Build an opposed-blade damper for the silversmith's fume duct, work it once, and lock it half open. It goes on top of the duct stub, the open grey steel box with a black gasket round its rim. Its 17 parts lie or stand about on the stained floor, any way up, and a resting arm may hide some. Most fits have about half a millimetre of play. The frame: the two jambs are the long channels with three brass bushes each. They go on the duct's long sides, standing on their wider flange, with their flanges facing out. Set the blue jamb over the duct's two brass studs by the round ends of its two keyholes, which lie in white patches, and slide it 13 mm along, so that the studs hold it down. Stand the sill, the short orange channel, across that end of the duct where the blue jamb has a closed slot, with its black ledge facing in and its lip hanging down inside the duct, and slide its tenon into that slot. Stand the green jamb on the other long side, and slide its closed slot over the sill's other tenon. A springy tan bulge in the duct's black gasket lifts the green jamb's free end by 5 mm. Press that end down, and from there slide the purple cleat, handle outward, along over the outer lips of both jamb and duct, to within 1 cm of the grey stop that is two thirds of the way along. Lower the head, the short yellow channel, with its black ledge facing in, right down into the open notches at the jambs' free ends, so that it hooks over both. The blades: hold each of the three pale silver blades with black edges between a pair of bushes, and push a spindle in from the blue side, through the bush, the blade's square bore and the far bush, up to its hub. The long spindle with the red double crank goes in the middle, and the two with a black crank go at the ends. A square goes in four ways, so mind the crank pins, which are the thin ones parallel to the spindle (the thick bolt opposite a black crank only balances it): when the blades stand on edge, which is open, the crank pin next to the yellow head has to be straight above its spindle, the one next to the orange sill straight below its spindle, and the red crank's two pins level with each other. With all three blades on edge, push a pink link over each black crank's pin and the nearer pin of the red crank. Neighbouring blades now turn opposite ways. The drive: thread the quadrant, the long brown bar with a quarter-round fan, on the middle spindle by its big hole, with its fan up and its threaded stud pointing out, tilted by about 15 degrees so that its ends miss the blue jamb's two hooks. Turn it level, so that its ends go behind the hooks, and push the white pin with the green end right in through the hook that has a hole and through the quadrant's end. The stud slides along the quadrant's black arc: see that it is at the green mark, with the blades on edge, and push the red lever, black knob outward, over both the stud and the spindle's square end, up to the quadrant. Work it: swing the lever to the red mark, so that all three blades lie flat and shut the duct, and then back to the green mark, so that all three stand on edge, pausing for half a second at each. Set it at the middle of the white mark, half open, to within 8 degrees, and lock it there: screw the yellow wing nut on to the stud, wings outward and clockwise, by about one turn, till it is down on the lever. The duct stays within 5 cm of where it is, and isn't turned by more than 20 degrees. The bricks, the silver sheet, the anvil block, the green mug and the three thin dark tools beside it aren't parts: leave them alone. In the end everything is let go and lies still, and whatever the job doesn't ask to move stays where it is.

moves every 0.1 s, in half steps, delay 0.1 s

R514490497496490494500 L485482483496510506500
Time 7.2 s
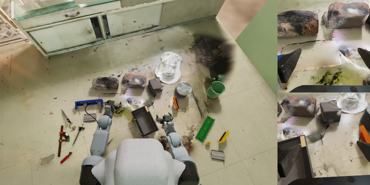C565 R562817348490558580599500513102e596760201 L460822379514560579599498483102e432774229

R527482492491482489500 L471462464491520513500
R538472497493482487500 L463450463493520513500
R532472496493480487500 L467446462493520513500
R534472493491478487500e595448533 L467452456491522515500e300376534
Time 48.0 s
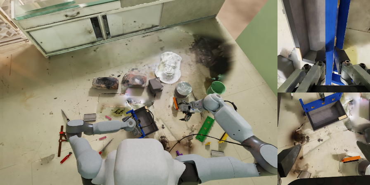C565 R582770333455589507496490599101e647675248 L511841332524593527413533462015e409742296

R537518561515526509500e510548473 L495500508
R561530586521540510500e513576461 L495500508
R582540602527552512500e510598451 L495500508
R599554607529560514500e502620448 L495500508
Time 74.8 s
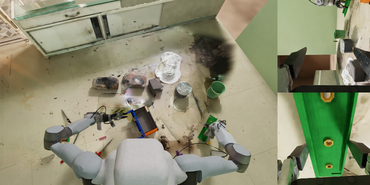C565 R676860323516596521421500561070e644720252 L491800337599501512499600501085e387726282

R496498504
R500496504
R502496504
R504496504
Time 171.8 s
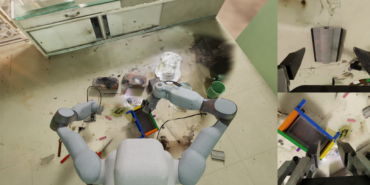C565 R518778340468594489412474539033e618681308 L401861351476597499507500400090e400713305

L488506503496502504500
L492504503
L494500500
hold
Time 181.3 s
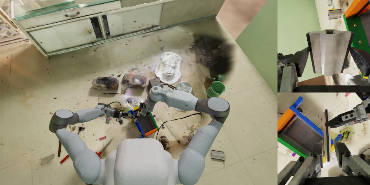C565 R514792339467594488411474538021e614687312 L510804332596525487477596515075e397713303

R492526495
R494522496
R494518496
R494516496
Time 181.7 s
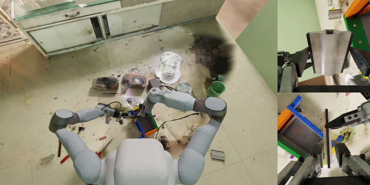C565 R513796339467594488411474538021e612690313 L510804332596525487477596515075e397713303

R494516496
R496518496
R496514496
R498508498
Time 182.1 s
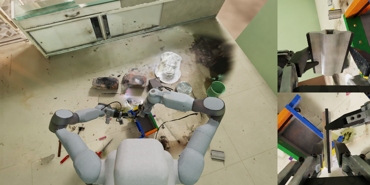C565 R512799338467594488411474538021e611691314 L510804332596525487477596515075e397713303

R498504500
hold
R498502498
hold
R500502498500500500479
R500502498500500500479
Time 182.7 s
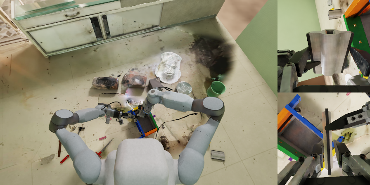C565 R512799338467594488411474538013e611691314 L510804332596525487477596515075e397713303

R500500498500500500487
R498500498500500500495
R498500500500500500495
R498500500500500500495
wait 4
L500500500500500500516
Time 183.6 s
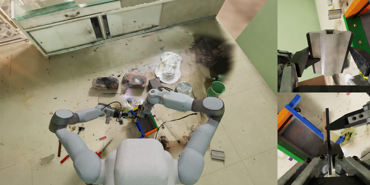C565 R512799338468594488411474538005e611691314 L510804332596525488477596515075e397713303

L500500500500500500516
L500500500500500500514
hold
L490500501
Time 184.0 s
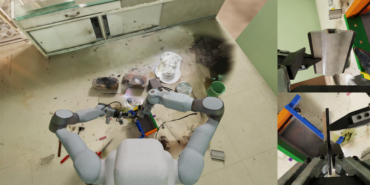C565 R511799338468594488411474538005e611691314 L510804332596525487477596515090e397713303

L480498502
L462496505
L454494508
L457496509
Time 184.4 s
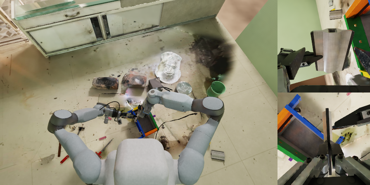C565 R511799338468594488411474538005e611691314 L505802333596524487477596515090e396712302

L464496507
L470498504
L474500504
L478500502
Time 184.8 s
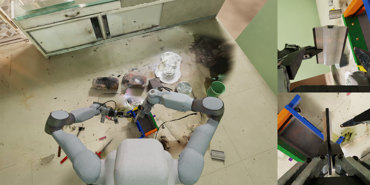C565 R511799338468594488411474538005e611691314 L500801334596525487477596515090e394710300

L480500502
L480500504e498486502
L480500504e500486504
L484502503
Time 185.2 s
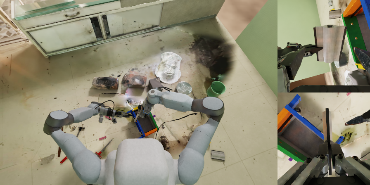C565 R511799338468594488411474538005e611691314 L497800334596525487477596515090e393709300

L492502501
L494502500
L494502500
L494502500
L494504500
L494504500
L496502500
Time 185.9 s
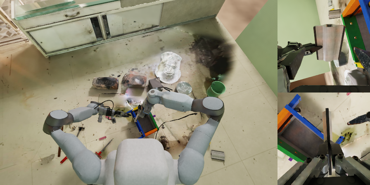C565 R511799338468594488411474538005e611691314 L496800334596525487477596515090e393708300

hold
hold
hold
hold
L474510500499486492460
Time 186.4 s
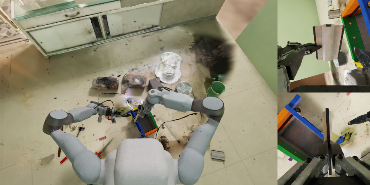C565 R511799338468594488411474538005e611691314 L495800334596525488477596515090e392709299

L448520502499474482460
L428534498496468478460
L432532501496468478475
L430532503496468480486
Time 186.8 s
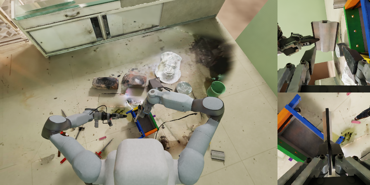C565 R511799338468594488411474538005e611691314 L484804335599510507489599510041e390716293

L430532501498468480494
L430532501498468480500
L430534501498468480500
L434534501496470478500e508572451
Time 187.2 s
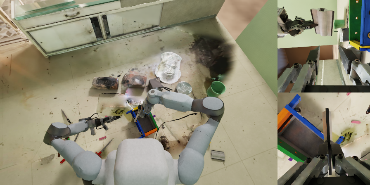C565 R511799338468594488411474538005e611691314 L470808336595495530503600508036e389728284

L436534501496470478500e504584417
L432532503494466478500
L426528506492464479500
L424526508490464479500
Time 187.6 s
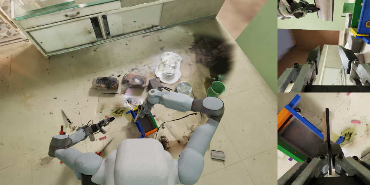C565 R511799338468594488411474538005e611691314 L458814335586483548517598505036e391743267

L425524512488462477500
L424526508486462477500
L428526504484464479500
L432524503484466479500
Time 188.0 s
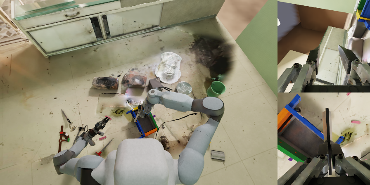C565 R511799338468594488411474538005e611691314 L444818338568476570532595502036e396754248

L440526501484470479500
L444528500482470479500
L442528499482470479500
L444524498484472479500
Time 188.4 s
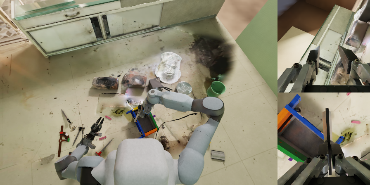C565 R511799338468594488411474538005e611691314 L431823338547477585545589500036e399757241

L446526500484472477500
L444524500482470477500
L446524498482470477500e505500458
L448522498482474477500e503498460
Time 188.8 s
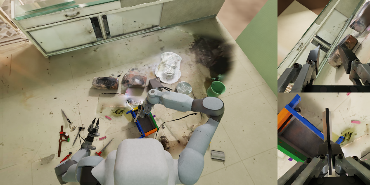C565 R511799338468594488411474538005e611691314 L419828339525482595558581500036e400757235

L444522500484472475500
L446520500484474475500
L450522498482474475500
L448520498482474475500
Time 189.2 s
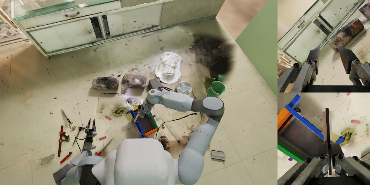C565 R511799338468594488411474538005e611691314 L406833339503493600571570503036e399755229

L448518500482476473500
L450518502482476473500e476476496
L448518502484476475500
L456522501484478475500
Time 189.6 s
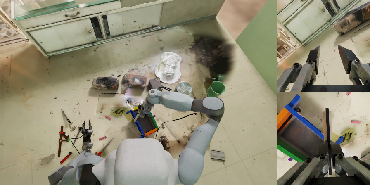C565 R511799338468594488411474538005e611691314 L394838339484507598582556510036e395751227

L452522500482476475500
L448518500482476475500
L450518502484476475500
L448520502484476475500
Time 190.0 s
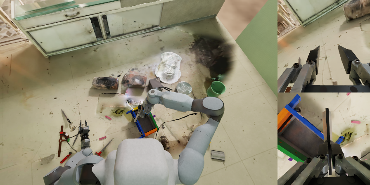C565 R511799338468594488411474538005e611691314 L383843339469524592588543519036e391747227

L448520504486474473500
L444518504488474473500
L444520504488474473500
L440518503490474475500
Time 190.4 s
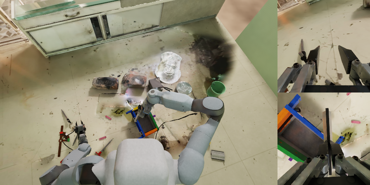C565 R511799338468594488411474538005e611691314 L371848339458540581590528533036e388744227

L442518504494474474500e498498500
L448518504494476476500
L448516502494478478500
L456514503495480482500
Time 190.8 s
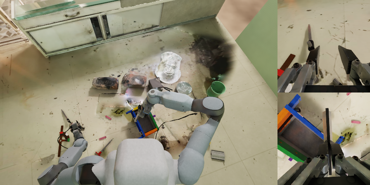C565 R511799338468594488411474538005e611691314 L360853339453552571587514547036e387743228

L456510503495482484500
L466510503497484484500
L466508503497486488500
L480506502498492494500
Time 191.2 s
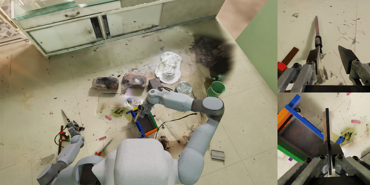C565 R511799338468594488411474538005e611691314 L353855339451559564582507557036e387743229

L484504501500494494500
L484508499497492492500
L484506501498494494500
L488504503500494494500
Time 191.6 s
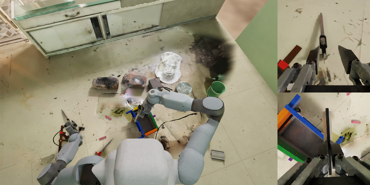C565 R511799338468594488411474538005e611691314 L350856340451562561580504560036e387743230

L488506499500494494500
L488504501500494494500
L490506499498494494500
L488506501498494494500
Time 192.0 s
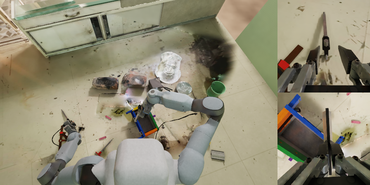C565 R511799338468594488411474538005e611691314 L347857339451565558578502563036e387743231

L492504501
hold
hold
hold
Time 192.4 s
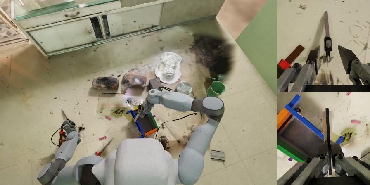C565 R511799338468594488411474538005e611691314 L346857340451565557577501564036e388744232

hold
L496516504
L491528511
L487530511
L487526509
L490516505
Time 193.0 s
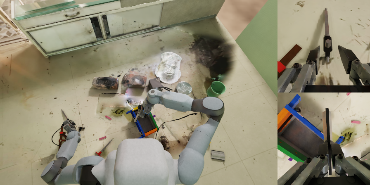C565 R511799338468594488411474538005e611691314 L344862342451566557577501564036e390747235

L492514507
L493512509
L494510506
L492510507
